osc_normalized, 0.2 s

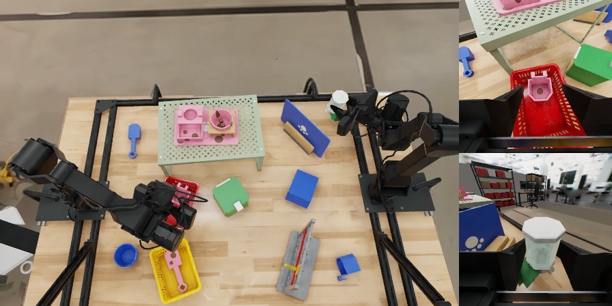R 299 -355 101, 69 69 -24, 71 -71 0, 46. L -9 175 89, 64 -32 -70, -45 -89 0, 64. Camera -308 7 1020, 43 0 -90, -2 -100 -2

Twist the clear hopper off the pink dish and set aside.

[-0.002, 0.001, -0.031, 0.008, -0.017, 0.001, 0.99, 0.000, 0.000, 0.000, 0.000, 0.000, 0.000, -0.64]
